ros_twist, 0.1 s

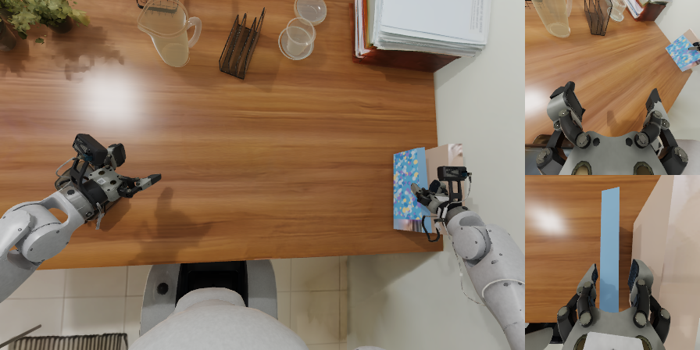R 363 -612 125, 59 0 -81, 3 -100 2, 57. L 390 191 199, 63 -65 -42, -53 -76 38, 111. Camera 303 16 921, 9 -16 -98, 3 -99 16

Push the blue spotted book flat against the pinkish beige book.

right_twist: {linear: {x: 0.005, y: 0.000, z: 0.022}, angular: {x: 0.00, y: 0.00, z: 0.00}}
right_gripper: {position: 0.058}
left_twist: {linear: {x: 0.000, y: 0.000, z: 0.000}, angular: {x: 0.00, y: 0.00, z: 0.00}}
left_gripper: {position: 0.110}
